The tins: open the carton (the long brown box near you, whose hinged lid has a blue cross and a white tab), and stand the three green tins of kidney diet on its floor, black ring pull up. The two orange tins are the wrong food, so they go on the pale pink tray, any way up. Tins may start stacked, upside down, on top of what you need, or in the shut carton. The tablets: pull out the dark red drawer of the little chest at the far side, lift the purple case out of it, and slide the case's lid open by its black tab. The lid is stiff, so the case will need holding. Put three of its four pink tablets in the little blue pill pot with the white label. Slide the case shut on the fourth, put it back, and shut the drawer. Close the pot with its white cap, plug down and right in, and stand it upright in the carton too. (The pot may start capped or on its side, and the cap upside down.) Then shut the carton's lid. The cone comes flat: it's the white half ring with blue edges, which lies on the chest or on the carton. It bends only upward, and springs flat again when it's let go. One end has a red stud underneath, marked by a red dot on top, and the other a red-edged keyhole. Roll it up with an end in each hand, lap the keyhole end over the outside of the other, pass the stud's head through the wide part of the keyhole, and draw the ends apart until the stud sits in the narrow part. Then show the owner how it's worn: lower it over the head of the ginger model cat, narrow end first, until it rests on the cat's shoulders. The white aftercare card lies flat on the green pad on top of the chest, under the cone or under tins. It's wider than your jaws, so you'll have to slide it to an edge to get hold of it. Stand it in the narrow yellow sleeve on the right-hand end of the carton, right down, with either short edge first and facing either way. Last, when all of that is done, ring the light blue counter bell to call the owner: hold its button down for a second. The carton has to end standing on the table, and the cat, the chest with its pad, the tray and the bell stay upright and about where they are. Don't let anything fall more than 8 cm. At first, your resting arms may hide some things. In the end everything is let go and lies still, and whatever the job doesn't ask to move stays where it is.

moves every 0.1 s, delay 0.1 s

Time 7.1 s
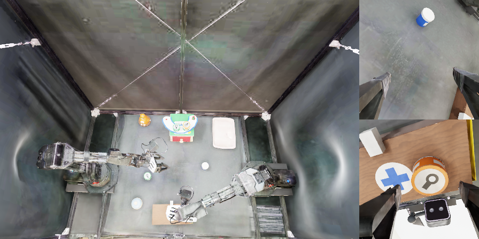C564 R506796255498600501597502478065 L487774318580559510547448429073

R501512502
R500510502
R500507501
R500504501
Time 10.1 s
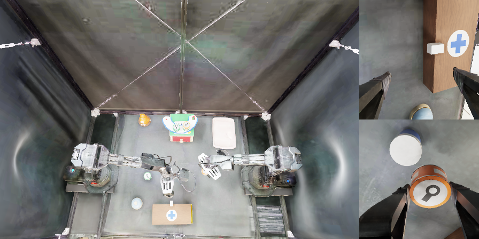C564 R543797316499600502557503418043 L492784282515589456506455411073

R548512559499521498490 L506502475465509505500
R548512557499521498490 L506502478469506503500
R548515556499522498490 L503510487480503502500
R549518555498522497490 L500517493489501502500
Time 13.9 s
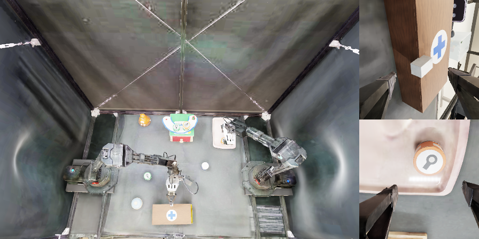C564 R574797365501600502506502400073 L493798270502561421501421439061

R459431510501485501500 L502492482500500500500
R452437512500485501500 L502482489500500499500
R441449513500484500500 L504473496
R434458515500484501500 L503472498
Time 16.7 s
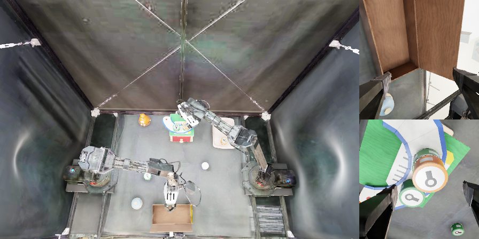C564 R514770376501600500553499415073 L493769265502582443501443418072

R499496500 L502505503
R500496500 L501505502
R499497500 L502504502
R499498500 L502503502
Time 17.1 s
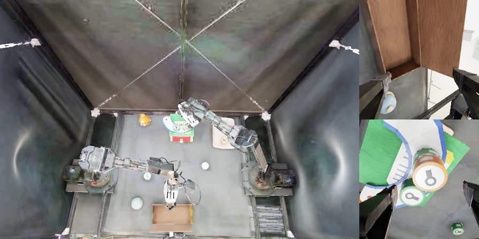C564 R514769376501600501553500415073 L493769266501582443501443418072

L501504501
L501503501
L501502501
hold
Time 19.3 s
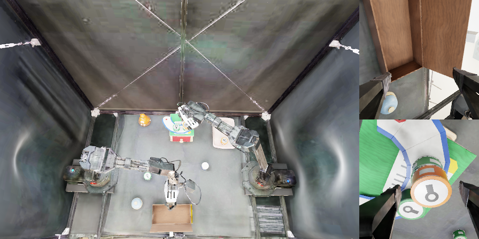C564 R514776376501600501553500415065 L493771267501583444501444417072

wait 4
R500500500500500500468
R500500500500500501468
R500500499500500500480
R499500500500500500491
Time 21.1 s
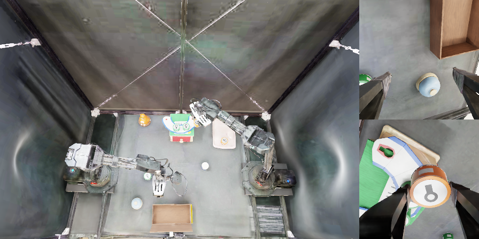C564 R533770378501600501553501415043 L475784286500596471502471404072

R575521506499502500490 L456530548520500500500
R574530506 L458529545519500501500
R565544505499503499490 L467526535514500501500
R557555503499503499490 L474524526510500501500
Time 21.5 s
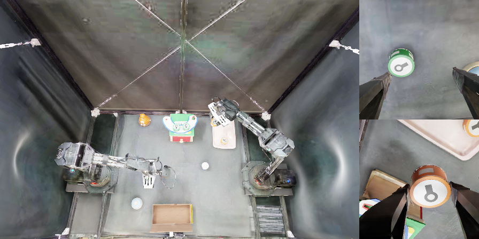C564 R559777381501600502552501415043 L462794301500600493503493400072

R547566501498502499490 L484526515506500501500
R541571500497502498490 L487530508503500503500
R531562499497501498490 L491523504502500503500
R524551498497501498490 L492514502501500503500
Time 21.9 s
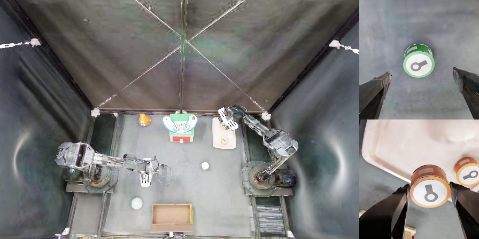C564 R575796383501600502551501414043 L458801306501600499503499400072

R515539497497501499490 L495504502501500501500
R509533497 L496499501500500500500
R504526497499500499490 L496499501
R500520499500500500490 L496500502
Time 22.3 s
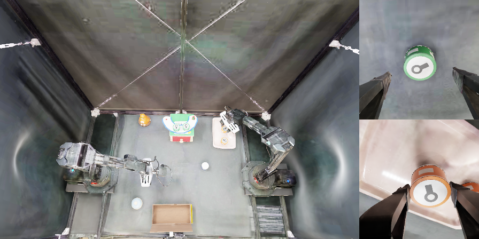C564 R579807383501600502550501414043 L458802306501600500503500400072

R501515497 L495502502
R502512496 L495502502
R502511495 L495502502
R502510495 L496502502
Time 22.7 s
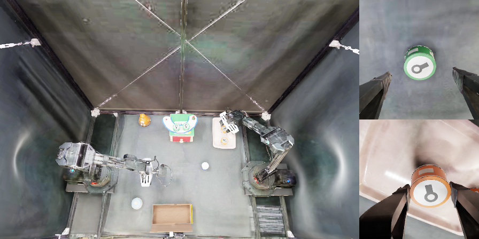C564 R578809384500600504550503414043 L458802306501600500503500400072

R502510495 L496502502
R502510495497500499490 L497501501
R501508496 L498501500
R501505497
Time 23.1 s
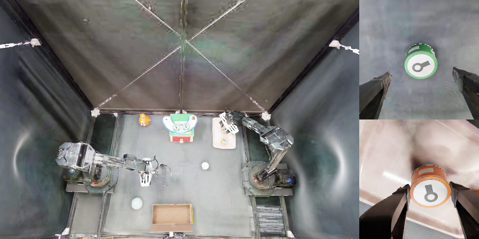C564 R579811383501600502550502414043 L457802306500600500503500400072

hold
hold
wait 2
L499503500500500500491
L499505500500500500491
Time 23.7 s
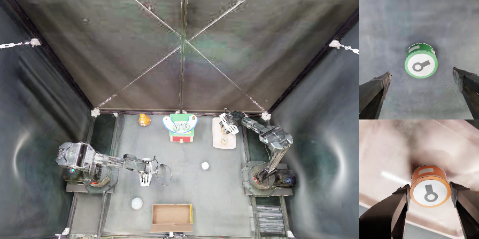C564 R579812382501600501550501414043 L457803306500600500503500400071

L499508500500500500494
L499510500
L498518500
L499524500
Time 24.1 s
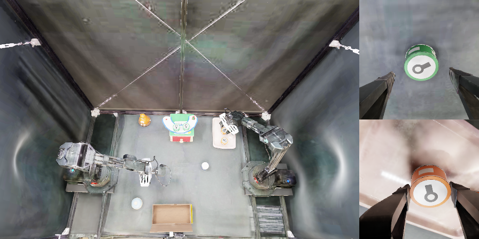C564 R579812382501600501550501414043 L456805306501600500503500400064

L500519500
L500510500
L499505500
L499503501
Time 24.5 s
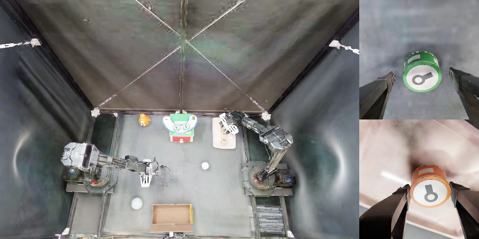C564 R579812382501600501551501414043 L457809306501600500503500400064

L499503501
L499503500
L499503500
hold
hold
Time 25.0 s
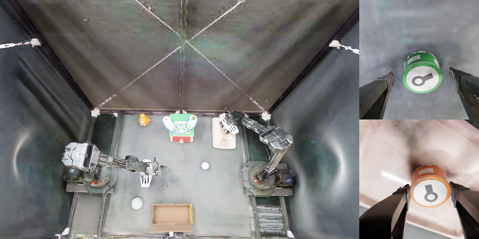C564 R579812382501600501551501414043 L456810306500600500503500400064

hold
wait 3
R500499501500500500523 L500499500500500500468
R500500500500500500523 L500499500500500500468
R500499501500500500516 L500499500500500500480
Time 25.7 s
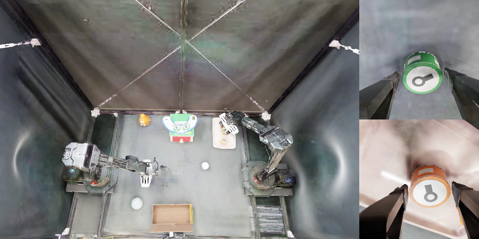C564 R579812382501600501551501414055 L456810306500600500503500400048

L500499500500501500490
L500499500500501500490
L501499500500500499490
R499499502
R496482504502499501500 L503484500500500498490
R492466506504499502500 L508467500500500496490
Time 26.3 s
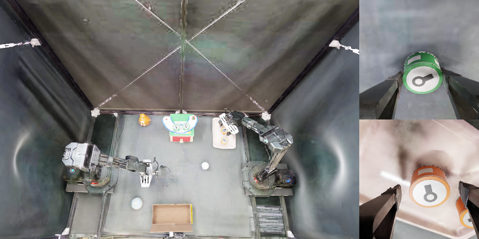C564 R579811382501600501551500414064 L456810306500600500503500400043

R485451505504497502510 L514466486500491497490
R479447502503496501510 L518474473500483499490
R469440499502494501506 L524481457499474500490
R463434498502493501500 L529484449499469499490
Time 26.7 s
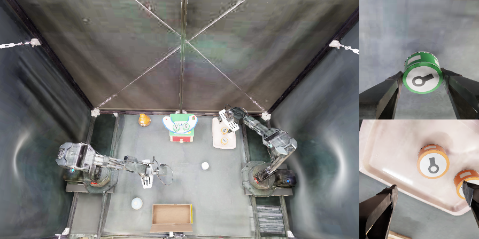C564 R575797383500600502553502415073 L460801302501600500520500402043

R453439496501491501500 L531486446499465499490
R446447495500491500500 L531487446499464499490
R436459494500491500500 L531486446499463499490
R430469493500491500500 L532486446499463499490
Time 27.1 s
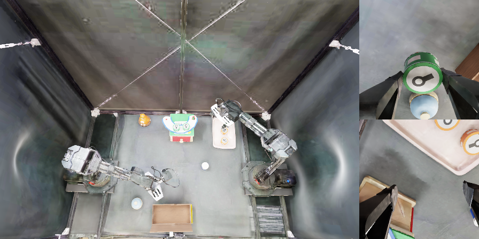C564 R559779381500600502561501421073 L470796284502600501562499422043

R426478493501491501500 L531485446499464499490
R424482493501492501500 L531485446499464499490
R426485493501492501500 L530485446498464499490
R428485492501492501500 L531485446498464499490
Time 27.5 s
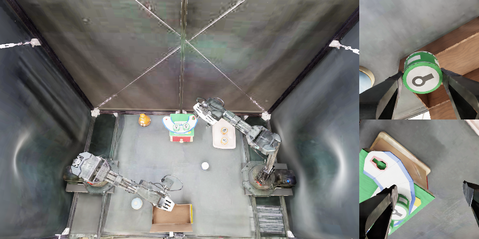C564 R534772378500600501569501428073 L480792266502600501592499461043

R442489494502494502500 L527486451499468499490
R455493495502496502500 L524488455499471499490
R476506498501498501500 L515503474500482500490
R492517501500500499500 L507518491500491501490
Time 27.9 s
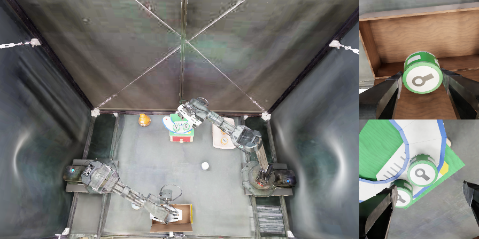C564 R515771376500600501574501433073 L489789251501600501600499501043

R498512502 L503515499500497501490
R500506500 L503506500
hold
hold
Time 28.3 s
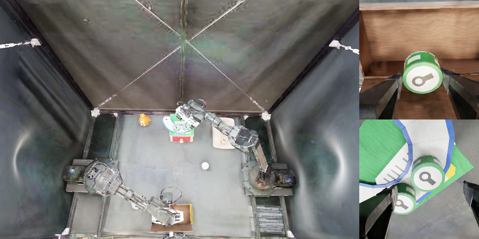C564 R514776376501600501574500433073 L490793250500600501600500505043

R500497500
R501498500
R500497500
R500498500
R500497500
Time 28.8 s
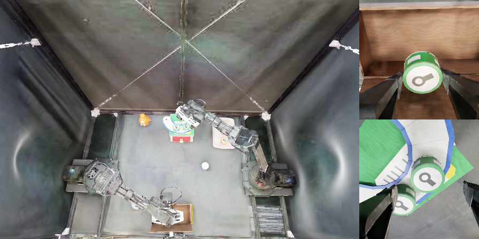C564 R514776376501600501574500432073 L490793250500600501600500506043

R500496500
R500497499
R500497499
R500497500
R500498500
R500497500
R500498500
R499498499
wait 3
L500509500501500501490
L500519500
L500527501
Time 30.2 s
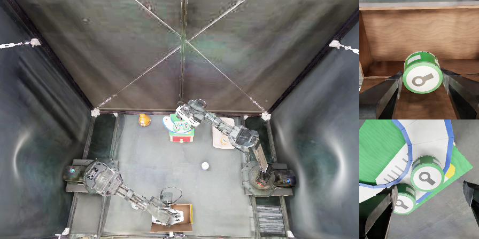C564 R514775376501600501574500432073 L491794250500600501600500506043

L498530500
L498531500
L498530500
L499526500
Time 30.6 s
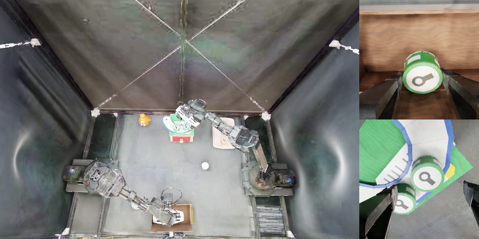C564 R514775376501600501574500432073 L491803249500600501600500506043

L500522500500500500490
L500514500
L499509500
L498506501
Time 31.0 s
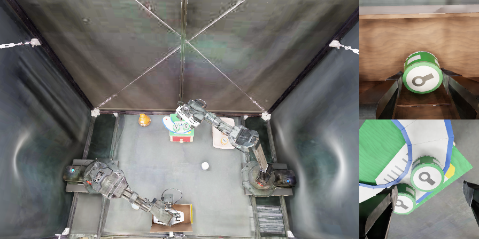C564 R514775376501600501574500432073 L491808249501600501600499506043

L498505501
L498504501
L498505501
L498504500
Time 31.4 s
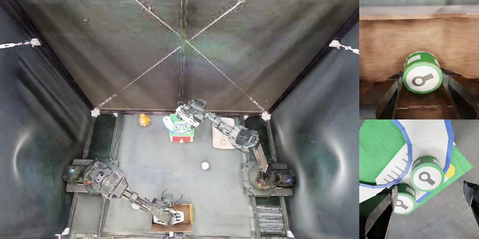C564 R514775376501600501574500432073 L491808249501600501600499506043

L499503500
hold
hold
hold
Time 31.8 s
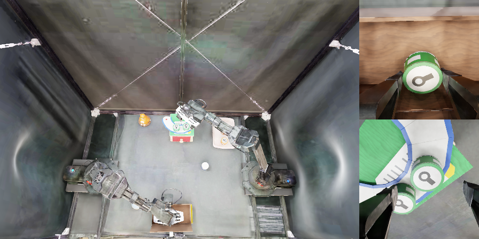C564 R514775376501600501574500432073 L491809249500600501600500506043

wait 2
R500508500500500499491
R499515499499500498491
R498516498499500499495
R497518497
R498520499
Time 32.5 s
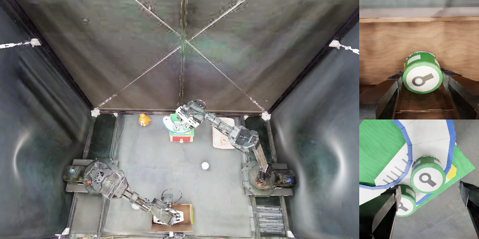C564 R514777376501600501574501432065 L491809249500600501600500506043

R500522501500500500500
R502518501
R501510502
R502504502
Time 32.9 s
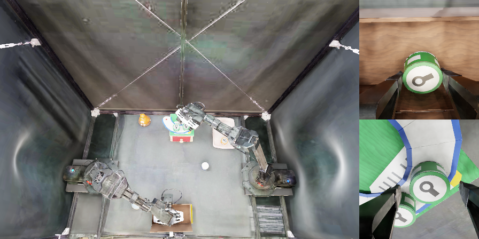C564 R513782376500600501574501433065 L491809249500600501600500506043

R501502502
R501502502
R502502501
R501502501
R501501502
R501501502
hold
hold
R500502501
hold
R500502500
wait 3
R500501500500500500468 L500499500500501499522
R500500500500500500468 L500500500500501500522
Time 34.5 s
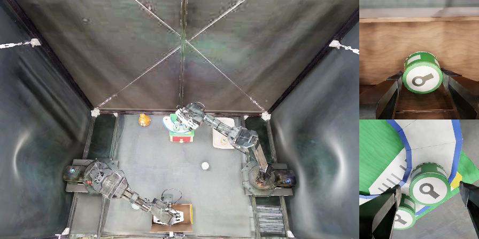C564 R513783376500600501574501433059 L491809249500600501600500506045

R500501500500500500480 L500500500500500500516
R500500500500500500490
R501500500500501500490
R500500500500500500490
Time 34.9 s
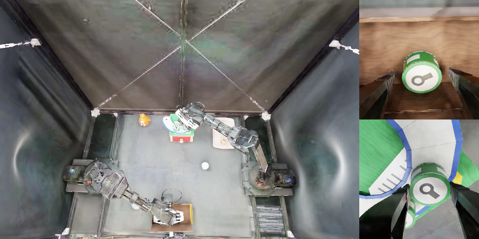C564 R513783376500600502574501433043 L491809249500600501600500506064

hold
R499486501 L502480499500500498500
R498470502501500501490 L505461497499500497500
R496454495502498502490 L505451498498500496500
R496447488502495503490 L504449498498500496500
R494461460501492503490 L489460515499497498500
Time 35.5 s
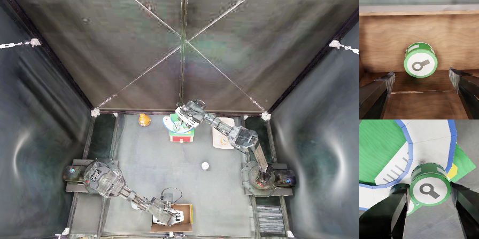C564 R513775376501600501574500433043 L491800250501600501600499506064

R490476435501490503490 L476468532500493499500
R487488417501488502490 L462474549500490500500
R487494412500488501490 L455476557500488500500
R490495415500488501490 L452476560500488499500
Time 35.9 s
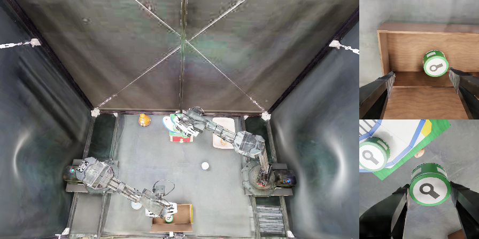C564 R511769355500600502581501441043 L481790260501600501599499513064

R492495418500489501490 L450477559500488500500
R492494419500489501490 L450479557500488500500
R492495418500489501490 L450480556500489500500
R490498417500488501490 L459484546500491501500
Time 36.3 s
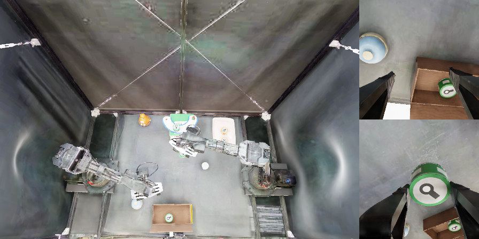C564 R507769327500600501588501452043 L464781280502600501596498527064

R488500418500488501490 L467490537501493502500
R489501417500489500490 L481496520501496502500
R489499419500489500490 L492500509
R489498418500489501490 L497504502
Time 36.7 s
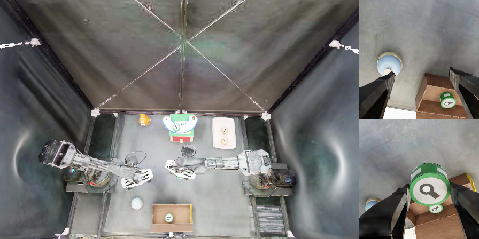C564 R503769299499600501593501464043 L454776291502600501594498535064

R490497417500489501490 L498505500500501502500
R490506419500488501490 L499505500
R491512421500487501490 L499504500
R495538444500487500490 L500504500
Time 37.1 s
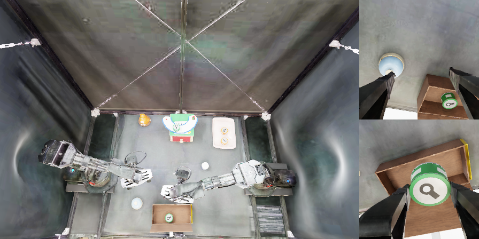C564 R500771271498600501597502477043 L453777291502600501594498535064

R499559466500488499490 L500504500
R499562486500491499490 L500504500
R501557497500493499490 L500504500
R501543501500496500490
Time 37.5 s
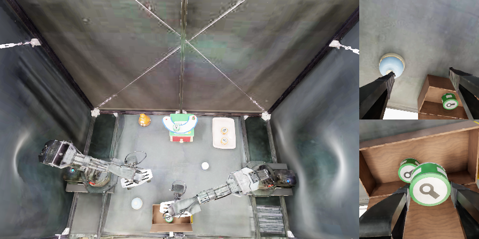C564 R499789259499600501600501490043 L453777291501600501594499534064

R501533503
R501520502
R501509502
R501503501
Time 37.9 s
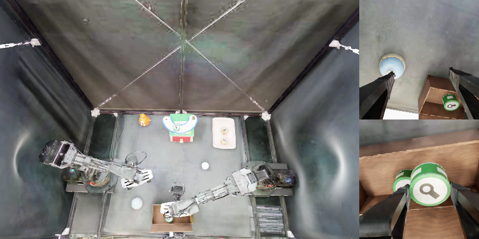C564 R499799259498600501600502493043 L453778291500600501594500534064

R501502501
R503502500
R502502500
R502502500
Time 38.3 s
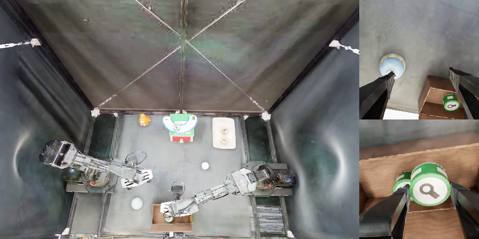C564 R499799260499600501600502492043 L453778291500600501594500534064

hold
hold
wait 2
R499505499
R498510498
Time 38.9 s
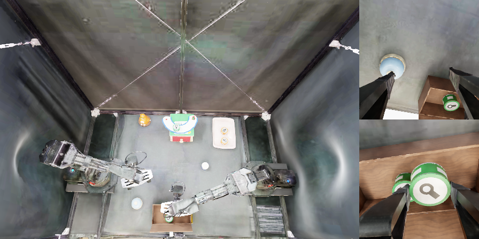C564 R499800260499600501600501493043 L453778291500600501594500534064

R499517498
R500524499
R500526498
R501527499
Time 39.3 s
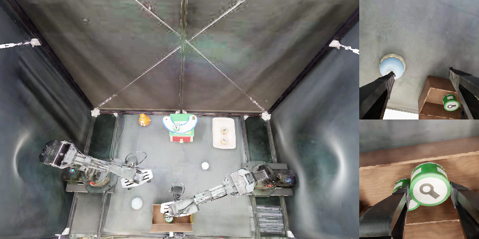C564 R499806259499600501600501493043 L453778291500600501594500534064

R500517499
R500508499
R500502499
R501502499
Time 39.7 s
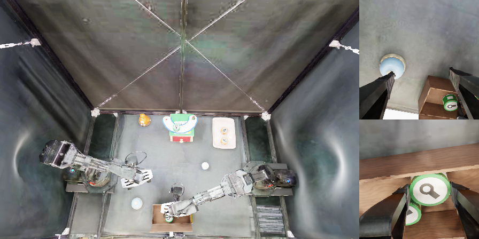C564 R499811259499600501600501493043 L453778291500600501594500534064

hold
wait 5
R500500499500501500520
R500499500500501500520
R500500500500500500514
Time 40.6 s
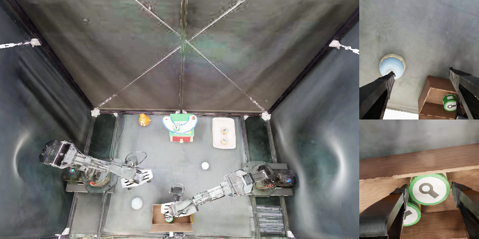C564 R499811259499600501600501493054 L453778291500600501594500534064

hold
hold
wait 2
R497480499500500501500 L510497516500496500510
R494460498499500503500 L521495532500491500510
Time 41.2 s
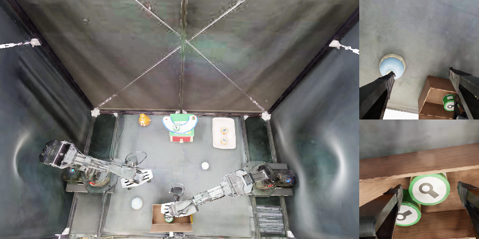C564 R499811259499600501600501493061 L454778292500600501594500534065

R493445498499502504513 L531492551500486500506
R493438498498503505513 L535490561500484499500
R511453522499507503507 L537489565501483499500
R528470544499510502500 L538489567501483499500
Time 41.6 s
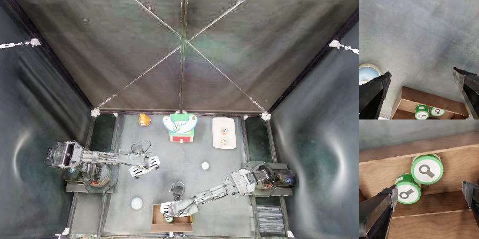C564 R500799260499600501600501491073 L464776309500600501587500549073

R539485563499513501500 L538488566500483499500
R542492572499515501500 L538487567500483499500
R545496570500514501500 L537487567500483499500
R546497567500513501500 L538487566500483499500
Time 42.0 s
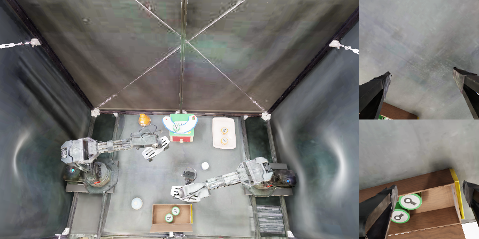C564 R513795280499600501597501477073 L477773332500600501575499566073

R547498566500512501500 L538486566500484499500
R547500567500512500500 L537485566501483499500
R546500566500512500500 L536485564501483498500
R546501564500512500500 L534484562501483498500
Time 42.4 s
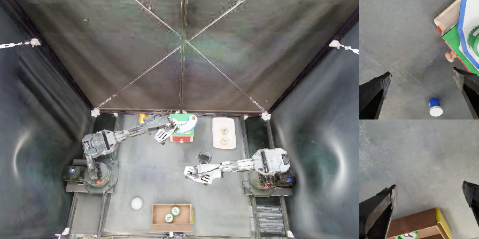C564 R529794303499600502593502464073 L490770355499600501561500579073

R538502552500510500500 L528488550501487498500
R531505542500509500500 L522491539501489498500
R518515522499505500500 L513502519501494499500
R509524509499502499500 L506513504500498500500
